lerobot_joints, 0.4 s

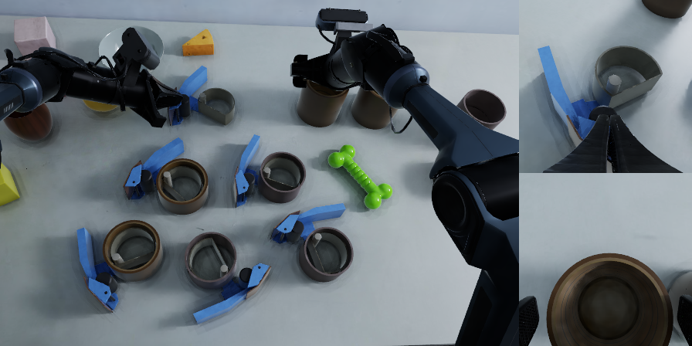R joints 15 123 -97 -12 40 23, 527 -186 106, 53 0 -85, 0 -100 0, 99. L joints -7 132 -91 -67 50 96, 496 101 66, 32 -73 -60, -86 -48 14, 2. Camera 8 5 704, 46 -8 -88, -2 -100 9
{"right_j1.pos": 15.4, "right_j2.pos": 122.8, "right_j3.pos": -97.3, "right_j4.pos": -12.0, "right_j5.pos": 39.8, "right_j6.pos": 23.2, "right_grip.pos": 99, "left_j1.pos": -6.5, "left_j2.pos": 131.6, "left_j3.pos": -91.0, "left_j4.pos": -66.5, "left_j5.pos": 50.1, "left_j6.pos": 96.2, "left_grip.pos": 2}

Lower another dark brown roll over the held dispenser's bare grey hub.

{"right_j1.pos": 15.2, "right_j2.pos": 124.4, "right_j3.pos": -93.5, "right_j4.pos": -13.5, "right_j5.pos": 34.1, "right_j6.pos": 25.3, "right_grip.pos": 100, "left_j1.pos": -6.6, "left_j2.pos": 132.3, "left_j3.pos": -91.0, "left_j4.pos": -65.4, "left_j5.pos": 49.7, "left_j6.pos": 95.1, "left_grip.pos": 2}
